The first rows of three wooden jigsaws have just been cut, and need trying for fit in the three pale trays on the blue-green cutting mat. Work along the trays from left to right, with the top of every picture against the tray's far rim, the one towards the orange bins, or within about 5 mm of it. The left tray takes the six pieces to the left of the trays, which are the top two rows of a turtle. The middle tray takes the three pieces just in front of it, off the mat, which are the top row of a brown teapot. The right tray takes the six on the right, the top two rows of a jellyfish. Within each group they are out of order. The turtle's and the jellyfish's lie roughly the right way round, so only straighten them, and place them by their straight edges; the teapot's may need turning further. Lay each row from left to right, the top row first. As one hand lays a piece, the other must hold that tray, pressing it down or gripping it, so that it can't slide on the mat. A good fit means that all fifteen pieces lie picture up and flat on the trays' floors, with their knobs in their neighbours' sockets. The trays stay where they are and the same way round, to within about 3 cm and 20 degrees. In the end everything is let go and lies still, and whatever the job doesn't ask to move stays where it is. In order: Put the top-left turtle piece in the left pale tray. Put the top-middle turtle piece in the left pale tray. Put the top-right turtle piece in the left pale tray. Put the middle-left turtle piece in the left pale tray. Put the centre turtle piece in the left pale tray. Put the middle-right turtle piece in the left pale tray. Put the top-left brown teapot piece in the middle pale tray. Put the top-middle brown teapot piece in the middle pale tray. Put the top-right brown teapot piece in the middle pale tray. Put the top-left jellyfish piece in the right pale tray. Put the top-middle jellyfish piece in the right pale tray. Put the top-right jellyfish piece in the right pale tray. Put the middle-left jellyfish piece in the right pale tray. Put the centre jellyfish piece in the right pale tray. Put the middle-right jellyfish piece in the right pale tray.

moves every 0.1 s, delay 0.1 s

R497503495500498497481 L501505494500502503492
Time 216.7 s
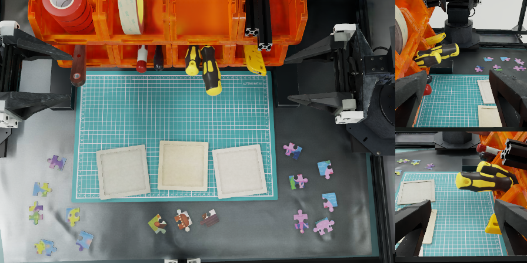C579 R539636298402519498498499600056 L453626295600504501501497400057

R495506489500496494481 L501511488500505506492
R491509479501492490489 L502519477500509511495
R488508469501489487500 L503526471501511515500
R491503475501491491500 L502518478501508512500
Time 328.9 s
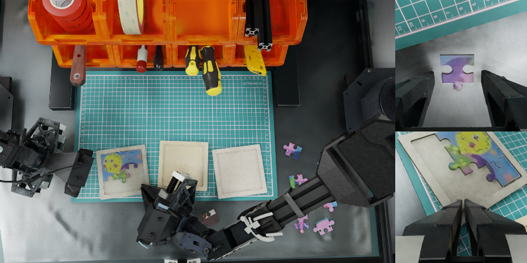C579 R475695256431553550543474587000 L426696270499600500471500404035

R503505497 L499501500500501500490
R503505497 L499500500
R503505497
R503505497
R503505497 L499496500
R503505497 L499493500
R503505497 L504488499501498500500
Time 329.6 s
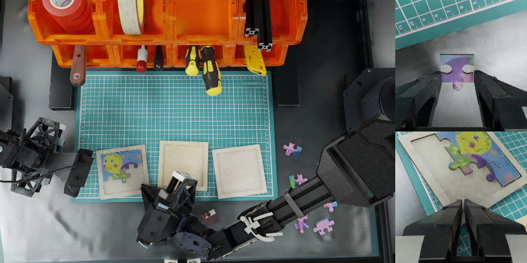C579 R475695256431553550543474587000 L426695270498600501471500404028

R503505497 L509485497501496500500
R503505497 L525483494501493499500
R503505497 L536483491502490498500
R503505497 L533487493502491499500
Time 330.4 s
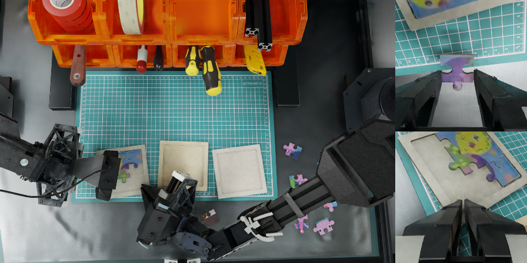C579 R475695256431553550543474587000 L442689266496600505488505401028

R503505497 L543494495502489498500
R503505497 L539495496502490498500
R503505497 L538496497502490498500
R503505497 L537497498502491498500
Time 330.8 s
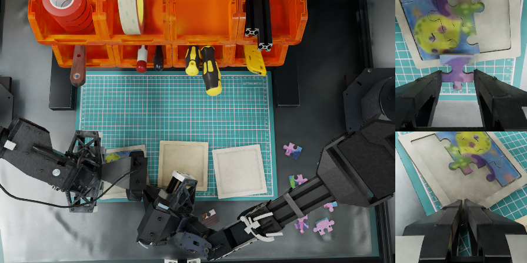C579 R475695256431553550543474587000 L453689264496600508498507400028

R503505497 L534497499502492498500
R503505497 L530496500501493498500
R503504497 L521496501501495498500
R503504497 L518496502500495497500
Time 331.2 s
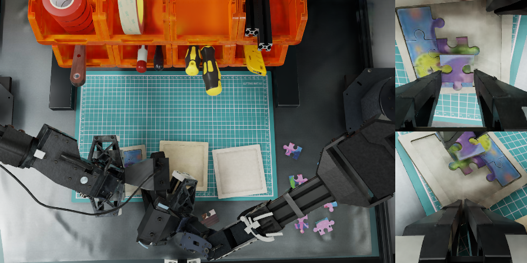C579 R475695256431553550543474587000 L461690263495599509505510401028

R503505497 L517497503500496497500
R503505497 L517497503500496497500
R503504497 L517497504500496498500
R503505497 L516497503500496498500
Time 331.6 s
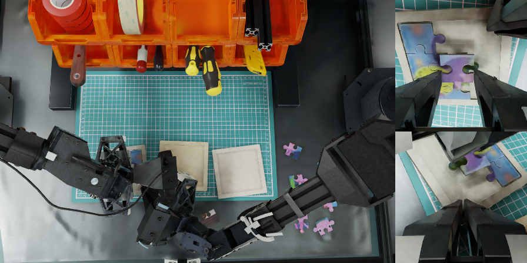C579 R475695256431553550543474587000 L465692263495599510508510401028

R503505497 L515497504500496498500
R503505497 L512495503500497497500
R503505497 L511495503500498497500
R503505497 L510495504
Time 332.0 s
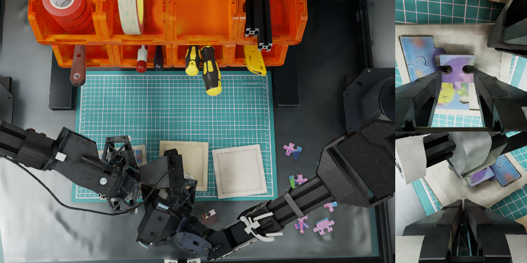C579 R475695256431553550543474587000 L466693263494599510510511401028

R503505497 L509494504
R503505497 L509494504
R503505497 L509493503
R503505497 L508493502
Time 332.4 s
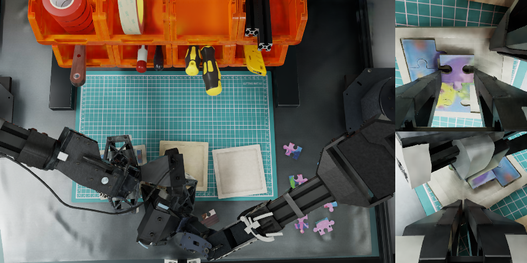C579 R475695256431553550543474587000 L467693264494599510511511401028

R503505497 L508493502
R503505497 L508493503
R503505497 L507494502
R503505497 L504495501
R503505497 L502496500
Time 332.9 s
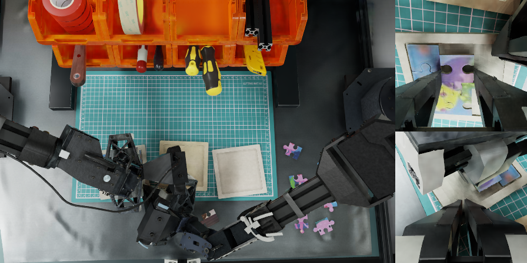C579 R475695256431553550543474587000 L468693265496599510512511401028

R503505497 L502496499
R503505497 L501497499
R503505497 L501498499
R503505497
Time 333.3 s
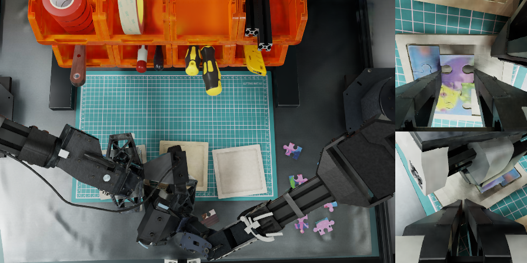C579 R475695256431553550543474587000 L469692265496599510512510401028

R503505497
R503505497
R503505497 L500502501500499500500
R503505497 L501505503500497500500
R503504496 L501505502
R503505497 L500506503
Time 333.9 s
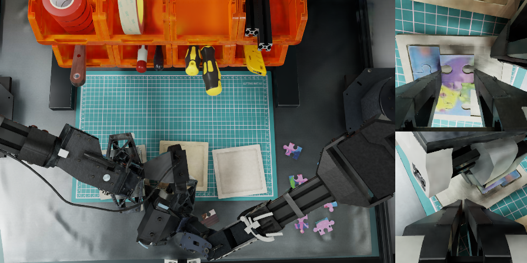C579 R475695256431553550543474587000 L469692265497599510514510402028

R503504496 L499506503
R503505497 L500506502
R503505497 L498507503
R503505497 L498508503
R503505497 L498508502
